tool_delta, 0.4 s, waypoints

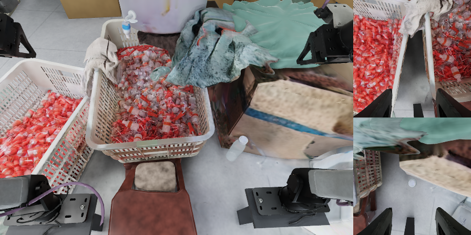R 337 267 361, -5 89 45, 100 2 8, 42. L -345 259 347, 3 88 48, 100 -1 -4, 42. Camera 912, 3 82 56, 100 -3 0

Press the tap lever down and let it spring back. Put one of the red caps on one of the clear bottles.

R474450498498502504489 L519529509499507500458
